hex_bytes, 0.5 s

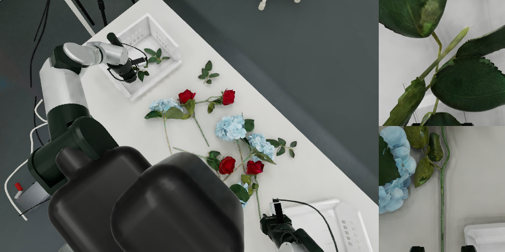R 332 917 -211, -3 95 30, 99 -1 13, 27. L -298 997 446, 7 100 4, 47 0 -88, 24. Camera 1056, 0 98 18, 100 0 0

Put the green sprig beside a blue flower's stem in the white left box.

800800800800800800B227FE7F38AD8018007FFFFF
